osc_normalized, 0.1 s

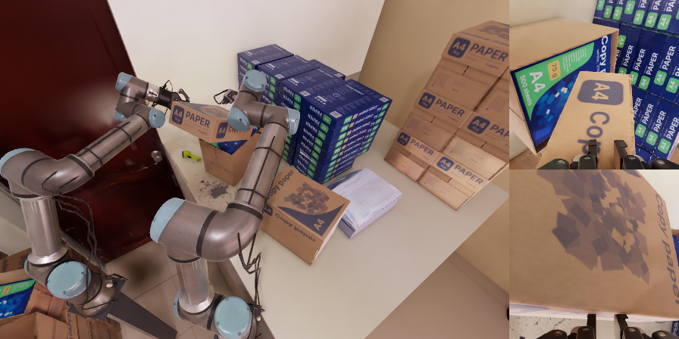R 668 -167 475, 34 32 -88, 90 -38 21, 20. L 765 80 470, 39 -73 -56, 60 -26 75, 20. Camera -150 -406 1120, 66 13 -74, 19 -98 0

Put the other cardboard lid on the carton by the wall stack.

[0.133, -0.027, -0.068, -0.040, -0.079, 0.004, 0.54, 0.132, -0.025, -0.074, -0.036, -0.076, 0.011, 0.56]
